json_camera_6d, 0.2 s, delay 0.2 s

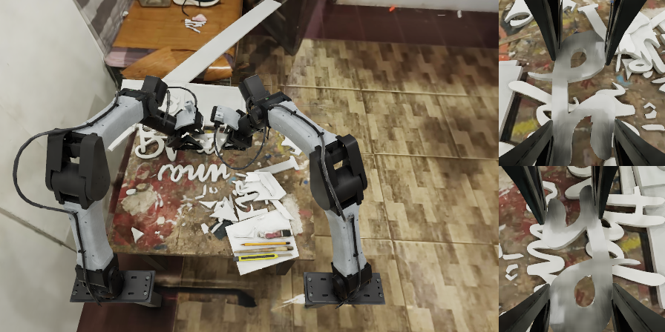R -70 -80 918, -64 31 70, 11 -87 49, 51. L -152 -81 918, 73 34 59, 0 87 -50, 51. Camera 883, 1 -48 -88
{"right": {"position": [-0.070, -0.080, 0.918], "rotation": [-0.760, -0.388, -0.522, 0.108, -0.867, 0.486], "gripper": 0.051}, "left": {"position": [-0.152, -0.081, 0.918], "rotation": [0.679, -0.370, -0.634, 0.005, 0.866, -0.500], "gripper": 0.051}}

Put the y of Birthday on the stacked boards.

{"right": {"position": [-0.070, -0.080, 0.917], "rotation": [-0.758, -0.382, -0.528, 0.097, -0.867, 0.488], "gripper": 0.073}, "left": {"position": [-0.152, -0.082, 0.918], "rotation": [0.680, -0.369, -0.634, 0.007, 0.868, -0.497], "gripper": 0.044}}
